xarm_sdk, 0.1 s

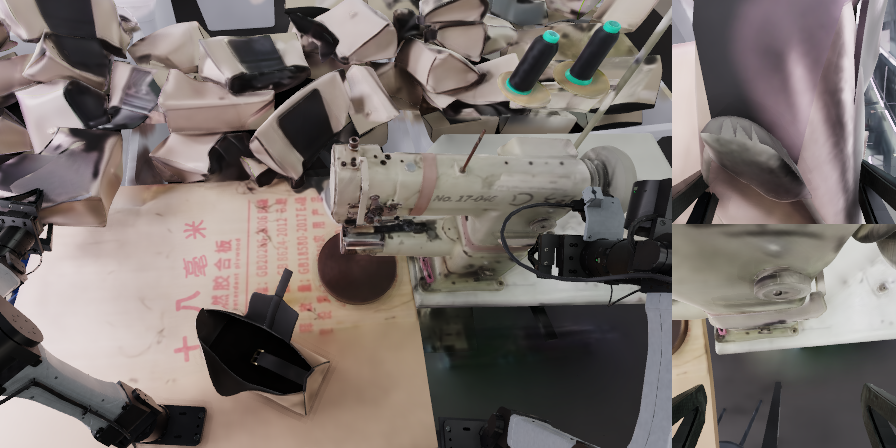R 276 -384 297, 45 0 -89, 0 -100 0, 98. L 404 652 132, 93 9 -35, 36 -20 91, 88. Camera -1 -2 867, 48 0 -87, 5 -100 3
right.set_servo_cartesian([276.0, -383.8, 296.6, 179.7, -26.9, 0.0])
right.set_gripper_position(850)
left.set_servo_cartesian([403.8, 652.3, 131.9, 111.0, -13.0, 90.8])
left.set_gripper_position(758)

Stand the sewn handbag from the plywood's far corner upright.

right.set_servo_cartesian([276.1, -383.8, 296.8, 179.7, -27.0, -0.1])
left.set_servo_cartesian([378.1, 648.5, 134.9, 112.0, -26.4, 88.0])
left.set_gripper_position(416)
